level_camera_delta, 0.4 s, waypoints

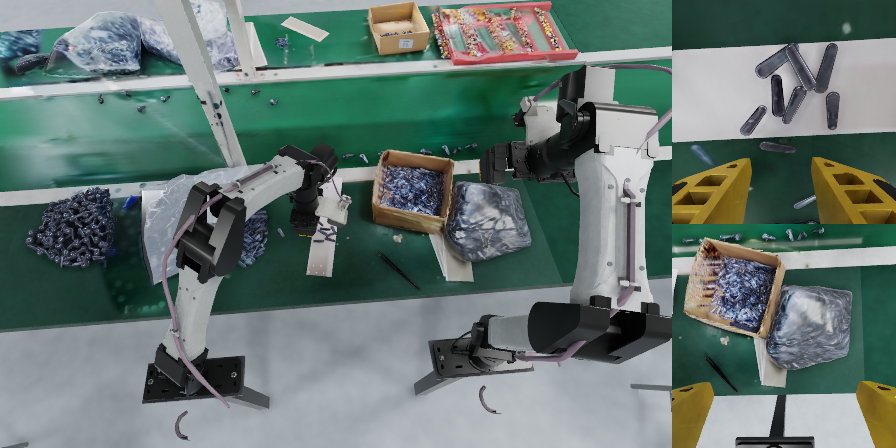R 318 562 421, -5 90 43, 100 3 5, 94. L -90 838 473, -1 100 1, -14 1 -99, 39. Camera 871, -2 87 49, 100 3 0

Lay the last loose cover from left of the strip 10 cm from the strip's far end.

R500500500500500500500 L497518503500499499501
